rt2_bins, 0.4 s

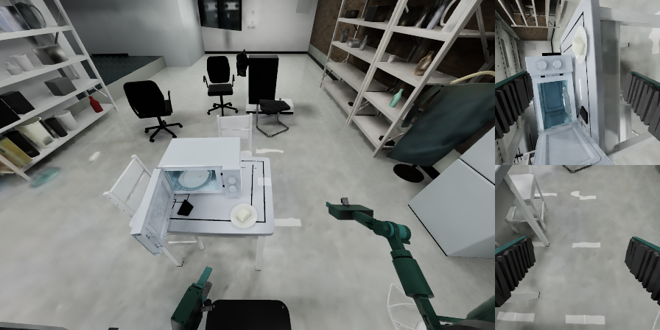R 565 -462 115, 76 0 -66, 0 -100 -1, 80. L 221 147 151, 90 -27 -34, -32 10 -94, 80. Base. Camera 60 -5 877, 73 1 -69, 1 -100 -1

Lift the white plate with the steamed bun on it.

0 128 128 128 128 128 128 0 128 128 128 128 128 128 0 141 119 129
